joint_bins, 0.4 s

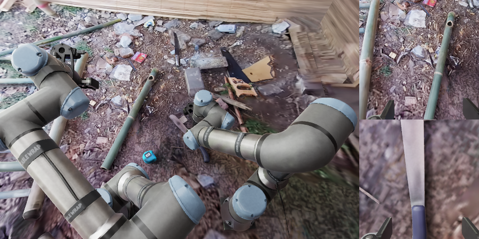R joints -50 -90 -132 -48 89 8, 387 -133 79, 1 -1 -100, 53 -85 1, 88. L joints -45 -52 -109 -85 69 43, 376 335 469, 51 1 -86, -4 -100 -3, 87. Camera -196 -3 1070, 57 -3 -82, -3 -100 1

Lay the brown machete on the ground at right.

127 128 128 128 129 128 255 128 128 128 128 128 128 253
